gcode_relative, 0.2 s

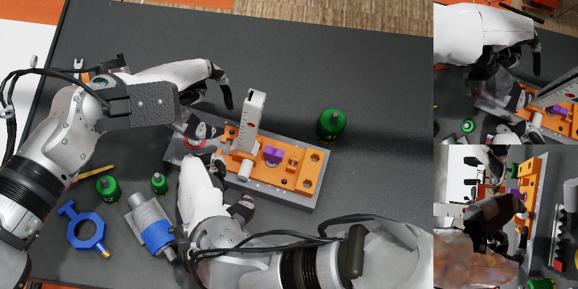R 335 -23 64, 55 -48 -69, 33 88 -35, 27, tips 11 84 183, 0 125 182, -11 82 116, -28 85 117, -46 87 119. L 413 3 126, -13 -69 -72, -99 17 1, 31, tips 6 -79 184, -4 -128 181, -16 -84 118, -33 -83 117, -51 -87 118. Camera 93 -33 765, 40 6 -91, 14 -99 0

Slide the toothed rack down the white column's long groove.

T1 G91 G1 X-6.2 Y-0.7 Z-2.6 A6.0 B0.9 C-5.7 S24.8
T2 G91 G1 X0.0 Y0.0 Z0.0 A0.0 B0.0 C0.0 S38.1
